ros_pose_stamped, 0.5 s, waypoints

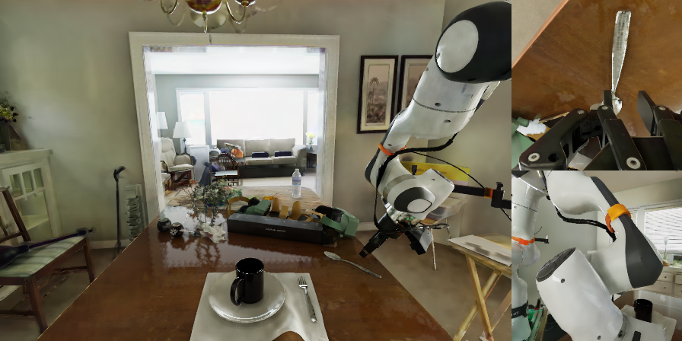R 375 -382 72, 52 -3 -85, 9 100 2, 33. Camera 197 445 514, 61 -77 -20, -78 -62 -1
pose: {position: {x: 0.3745, y: -0.3821, z: 0.0721}, orientation: {x: 0.046, y: 0.962, z: -0.003, w: 0.270}}
gripper: {position: 0.0326}

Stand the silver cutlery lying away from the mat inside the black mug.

pose: {position: {x: 0.3918, y: -0.3884, z: 0.0421}, orientation: {x: 0.043, y: 0.963, z: -0.005, w: 0.265}}
gripper: {position: 0.0324}
